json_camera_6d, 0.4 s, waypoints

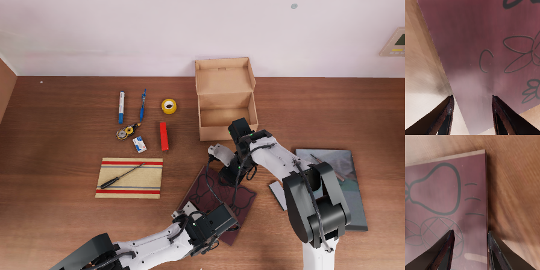R 72 143 939, -37 53 76, 52 -57 64, 37. L 29 281 868, 23 22 95, 61 -79 3, 41. Camera 921, -2 -46 -89
{"right": {"position": [0.072, 0.143, 0.939], "rotation": [-0.772, -0.633, 0.063, 0.517, -0.567, 0.641], "gripper": 0.037}, "left": {"position": [0.029, 0.281, 0.868], "rotation": [-0.756, -0.573, 0.317, 0.613, -0.789, 0.034], "gripper": 0.041}}

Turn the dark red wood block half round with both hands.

{"right": {"position": [0.027, 0.155, 0.942], "rotation": [-0.876, -0.480, -0.051, 0.297, -0.619, 0.727], "gripper": 0.036}, "left": {"position": [0.064, 0.267, 0.865], "rotation": [-0.808, -0.535, 0.246, 0.551, -0.834, -0.004], "gripper": 0.040}}
